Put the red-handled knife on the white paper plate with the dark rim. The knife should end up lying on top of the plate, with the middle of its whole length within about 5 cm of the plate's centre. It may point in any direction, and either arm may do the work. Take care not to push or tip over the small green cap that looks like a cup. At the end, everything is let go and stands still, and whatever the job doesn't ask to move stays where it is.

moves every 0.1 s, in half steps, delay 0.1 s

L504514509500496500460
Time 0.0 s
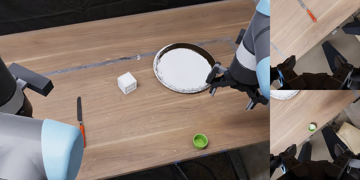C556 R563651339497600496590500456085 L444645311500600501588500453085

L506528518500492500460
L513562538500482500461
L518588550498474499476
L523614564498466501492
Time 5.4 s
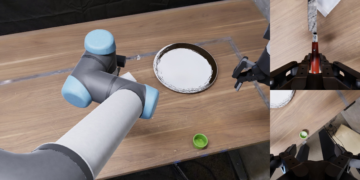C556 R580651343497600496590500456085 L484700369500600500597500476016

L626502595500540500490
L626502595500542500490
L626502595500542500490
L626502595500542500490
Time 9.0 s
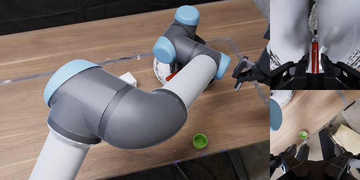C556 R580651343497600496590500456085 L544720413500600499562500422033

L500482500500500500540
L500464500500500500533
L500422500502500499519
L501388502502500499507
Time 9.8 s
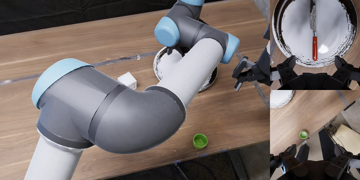C556 R580651343497600496590500456085 L543699412499600499562499422085

L501462502
L501474502
L501484502
L501484502
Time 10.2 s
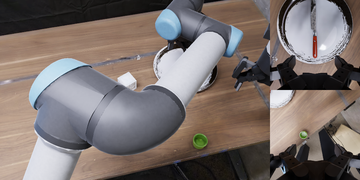C556 R580651343497600496590500456085 L544694413499600499562500422085

L499484502
L499488502
L499494502
hold
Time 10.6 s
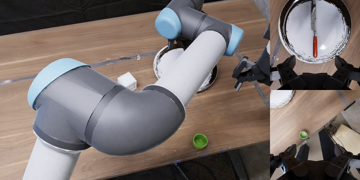C556 R580651343497600496590500456085 L544693413500600500562500422085

hold
hold
hold
hold
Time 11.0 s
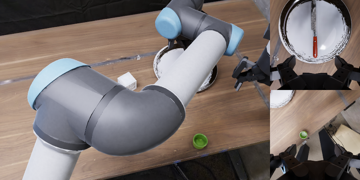C556 R580651343497600496590500456085 L544692413500600500562500422085

hold
hold
hold
hold
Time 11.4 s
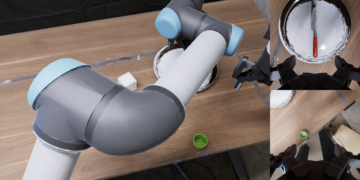C556 R580651343497600496590500456085 L544692413500600500562500422085

hold
hold
hold
hold
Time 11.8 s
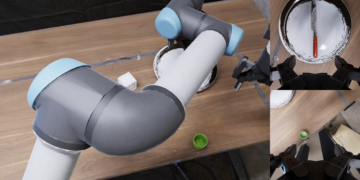C556 R580651343497600496590500456085 L544692413500600500562500422085

done
